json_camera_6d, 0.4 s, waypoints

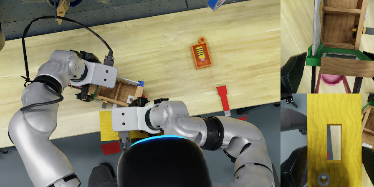R -20 71 902, -49 17 85, -6 -99 16, 70. L -115 -29 970, 26 20 94, -19 97 -15, 80. Camera 1029, 0 -17 -99
{"right": {"position": [-0.020, 0.071, 0.902], "rotation": [-0.869, -0.022, -0.494, -0.064, -0.986, 0.157], "gripper": 0.070}, "left": {"position": [-0.115, -0.029, 0.970], "rotation": [0.946, 0.140, -0.294, -0.190, 0.970, -0.149], "gripper": 0.080}}

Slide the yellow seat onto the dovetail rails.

{"right": {"position": [-0.020, 0.071, 0.902], "rotation": [-0.868, -0.021, -0.495, -0.065, -0.986, 0.156], "gripper": 0.029}, "left": {"position": [-0.120, -0.014, 0.974], "rotation": [0.940, 0.082, -0.331, -0.142, 0.977, -0.160], "gripper": 0.080}}
